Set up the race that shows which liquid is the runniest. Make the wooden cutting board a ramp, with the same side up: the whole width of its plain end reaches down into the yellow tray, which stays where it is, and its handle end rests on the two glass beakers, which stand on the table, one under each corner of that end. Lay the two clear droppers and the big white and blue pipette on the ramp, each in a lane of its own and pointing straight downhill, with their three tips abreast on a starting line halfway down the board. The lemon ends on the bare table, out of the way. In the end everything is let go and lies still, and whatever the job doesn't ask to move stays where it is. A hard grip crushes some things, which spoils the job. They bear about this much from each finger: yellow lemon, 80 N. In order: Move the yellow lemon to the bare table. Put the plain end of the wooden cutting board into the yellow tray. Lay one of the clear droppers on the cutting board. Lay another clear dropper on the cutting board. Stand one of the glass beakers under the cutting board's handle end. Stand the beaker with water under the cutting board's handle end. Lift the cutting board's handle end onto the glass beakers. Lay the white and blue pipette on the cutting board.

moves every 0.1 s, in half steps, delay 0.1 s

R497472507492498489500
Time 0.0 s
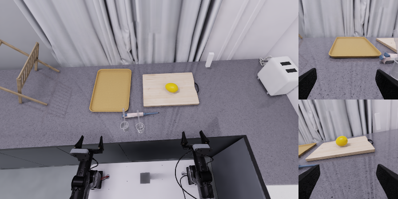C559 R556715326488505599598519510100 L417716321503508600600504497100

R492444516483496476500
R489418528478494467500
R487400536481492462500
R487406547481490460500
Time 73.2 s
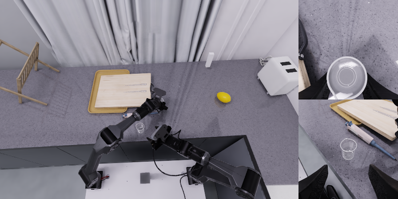C559 R499714324434557550561500580071 L514731382528579554589500454045

L497474507511500496500
L497470505509500495500
L496476505508500497500
L493482501505498498500
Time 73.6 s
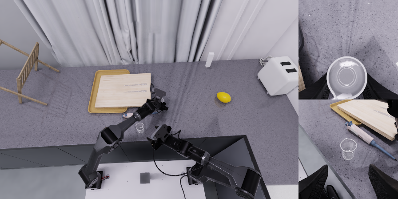C559 R499714324434557550561500580071 L515732383530578555589499453045

L490488502
L489488499
L487488498
L487488496
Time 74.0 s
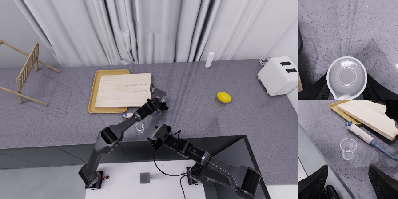C559 R499714324434557550561500580071 L516732384531576557588499453045

L487488496
L487488496
L487488496501498503518
L490490497501498503518
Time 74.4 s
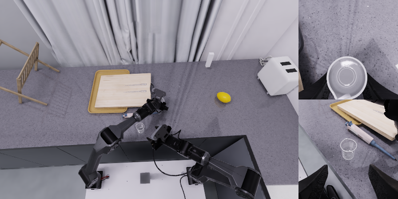C559 R499714324434557550561500580071 L515733383530576557589499454048

L494484499502500501509
L495478506
L495482506
L499486506
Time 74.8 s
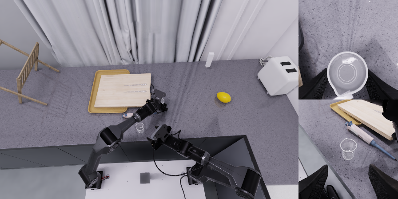C559 R499714324434557550561500580071 L515733382529577556589500454061

L499488506
L502488505
L503490504
L504492502
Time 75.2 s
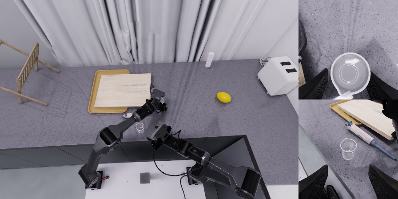C559 R499714324434557550561500580071 L514733383529577557589500455061

L504494500
L504494500
L504494500
L504496500
L504498500
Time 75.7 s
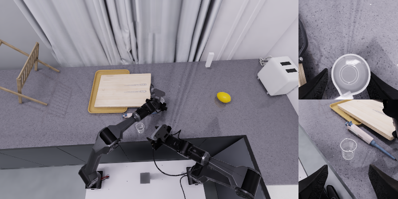C559 R499714324434557550561500580071 L514732383529577557589500454061

hold
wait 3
L495476482
L490452464
L484436450
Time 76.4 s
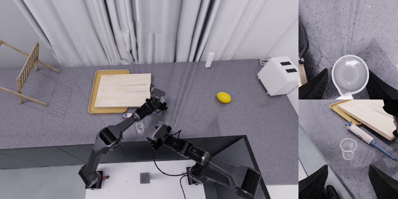C559 R499714324434557550561500580071 L514729382530576558589500454061

L486458460
L479466461
L472468458495498506500
L467462449495498506500
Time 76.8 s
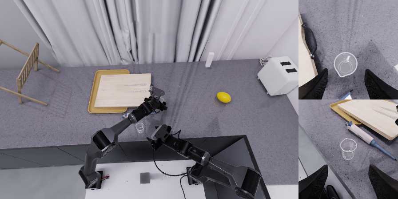C559 R499714324434557550561500580071 L512718377532574559588499453061

L449468453496500505500
L433482459
L421496467
L444508482
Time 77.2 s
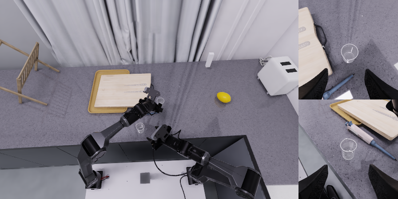C559 R499714324434557550561500580071 L504709369531575558588500453061

L445508485
L438508481498502504500
L424506477
L447510486
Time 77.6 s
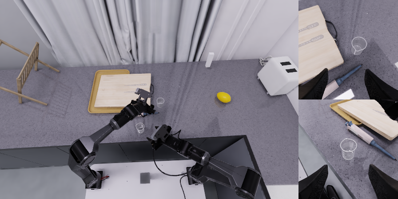C559 R499714324434557550561500580071 L493705365531575559588500453061

R489514510497498501500 L449512487
R475528519 L441516485497500501500
R466538526 L427514481
R473528518 L452518490
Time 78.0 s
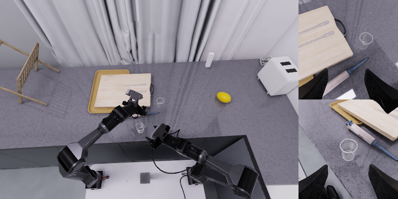C559 R497716326434557549560501580071 L482701361532573560588500452061

R475528519 L451518492495498502500
R473532525 L443522488495498502500
R467536531 L430522484496496500500
R477524520 L453524491496496500500
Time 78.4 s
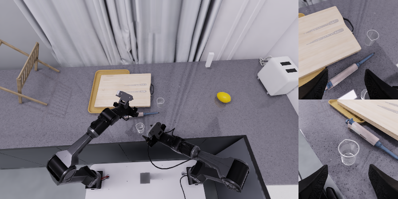C559 R492723330434558548560501580071 L471698358532572562588500453061

R474520521 L452526493496496500507
R468518525505502504500 L445528489496494500507
R463522531506504505500 L433526488496494500500
R471508524506502505500 L455528496494494499500
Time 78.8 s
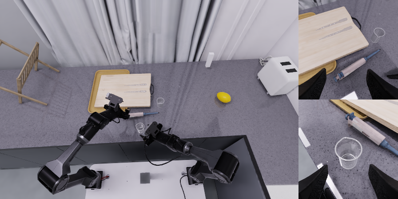C559 R488730333435559547559501580071 L460696354531570565590500456068

R476498517505502507500 L456530495495494497508
R477492511504500506500 L447534490493492497508
R474494512505500504500 L433532488495490496500
R480490508505500504500 L455532496495494497500
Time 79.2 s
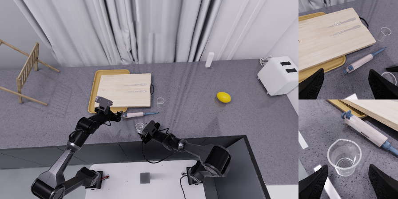C559 R486733337436559549561501579071 L449694351530567568592500460075

R480490508505500504500 L458534495495492496507
R479490508505500504500 L451536492496490494507
R475490510506500505500 L437536488497486492500
R481486507504500506500 L457534497495490493500
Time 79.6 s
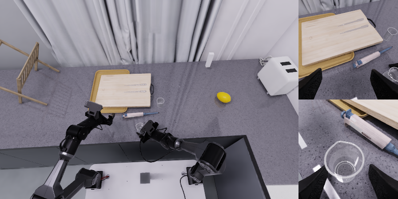C559 R483736339436559550562500579071 L438693346527563573594500465082

R488482503504500506500 L460536492496488494510
R489478499504498506500 L456542486499484493510
R492478498504498506500 L450544483502482492505
R492476498504498506500 L460540492500484491500
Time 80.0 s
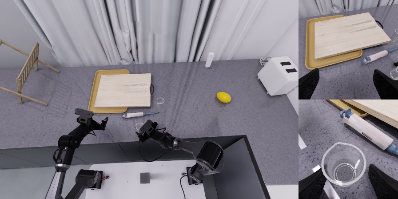C559 R482737340437559550562500578071 L429693340522558579596502472091

R492476498504498506500 L470538499500486491508
R494478499505498504500 L477540502497488492508
R495482497 L480540506495488491500
R496486498 L482538509494490490500
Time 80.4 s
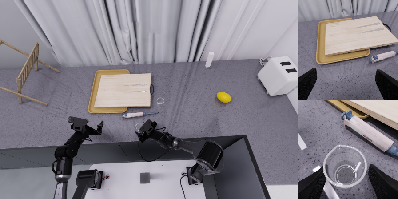C559 R482736340436558550562500579071 L422694335515552584598504480099

R498490499 L486536511494492490500
R500494500 L489536515494492490500
L490536515493494488500
L490536515493492488500
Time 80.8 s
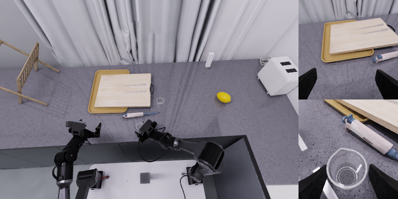C559 R481734339435557550561500579071 L420695333511549587598506484099

L488536516493492488500
L493536519489496486500
R502500501500502500495 L496534522486496487500
R500500500500502500495 L501534525486500487500
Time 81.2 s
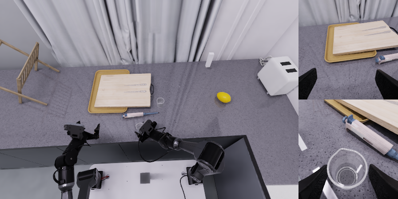C559 R481734339435557550561500579070 L418695331508545589599508487099

R500500500500500500492 L504534524485500484500
R500500500500500500492 L501534525485500486500
R500500500500500500492 L502536523485500486500
R502500501500500500492 L502536523484500488500
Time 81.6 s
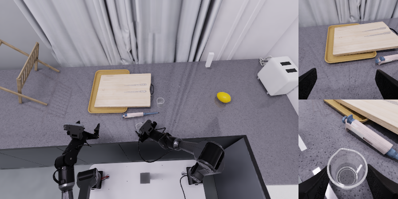C559 R481734339435557551562500579059 L418695332509545589599506487099

R500500500500500500492 L500530518486500491500
R499500502500500500492 L500520513492500494500
R502502501500500500492 L501510507
R502500501500500500492 L501504503
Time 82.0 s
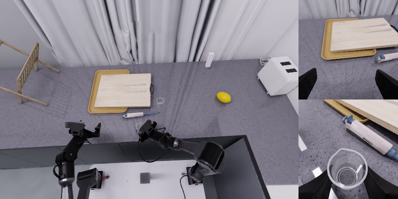C559 R481734339435557551562500579047 L418699334511550586599501487099

R500502500500500500492
R500502500500500500492
R500502500500500500495
R500502500500500500495
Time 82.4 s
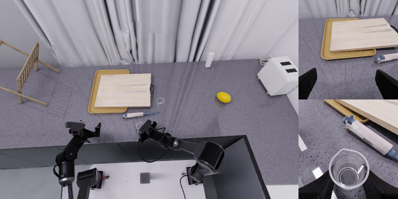C559 R481734339435557551561500579042 L418699334511550586599501487099

R505458509500500500506
R508412515
R514382531
R519378544500502500500
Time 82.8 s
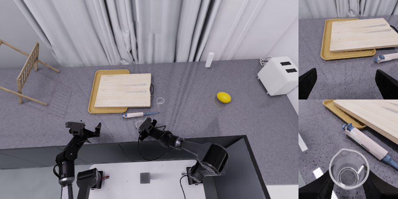C559 R481726341434556550561500579042 L418699334511550586599501487099

R527420559496506498500
R532460568497510496500
R532484573496512494500
R529500578495512496500
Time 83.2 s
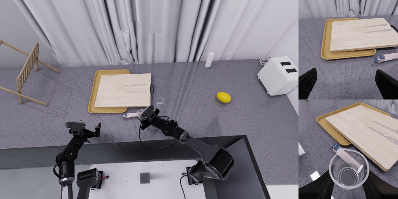C559 R485711352436555554564499576042 L418699334511550586599501487099

R528508580494510495500
R528510580495510493500
R526506579493510497500
R526504579494510499500
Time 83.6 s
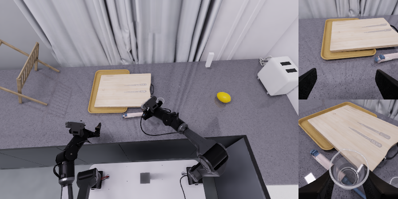C559 R490711366442556559570497571042 L418699334511550586599501487099

R526504579495508497500
R525502576494506499500
R525500576495506502500
R526498575495506502500
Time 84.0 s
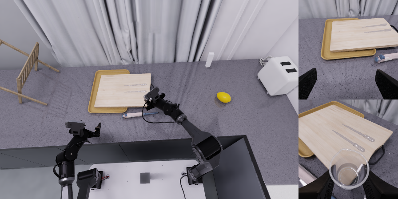C559 R495711381447558562574496567042 L418699334511550586599501487099

R525496574496506505500
R525494574496506505500
R523492573496504505500
R523488573497504507500
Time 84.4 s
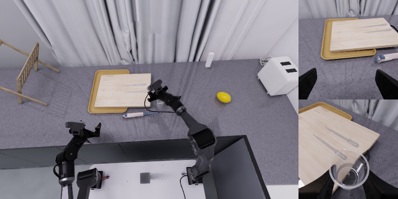C559 R500712395451558565578496563042 L418699334511550586599501487099

R524486571497504507500
R524482569498504508500
R523480568498504508500
R524478569501504507500
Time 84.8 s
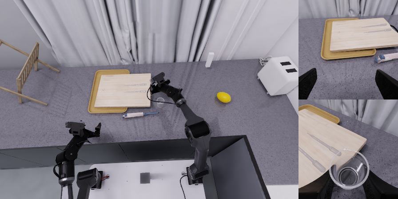C559 R504714410453557567580497559042 L418699334511550586599501487099

R523476568500506509500
R524484567499506506500
R524492567499504506500
R520492547499502506500
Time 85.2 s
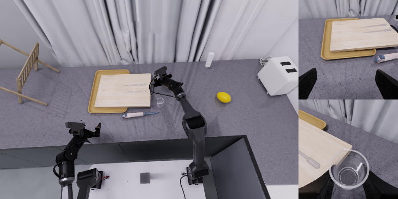C559 R509716424455557569583497556042 L418699334511550586599501487099

R517504539499502506500
R512510535501500507500
R507498523501498507500
R506496520504498506500
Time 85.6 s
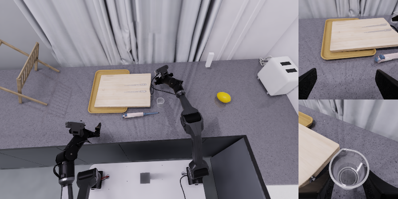C559 R512725433457558569584498554042 L418699334511550586599501487099

R503488517505498507500
R499480515505498507500
R500476513507498508500
R500462509506498510500
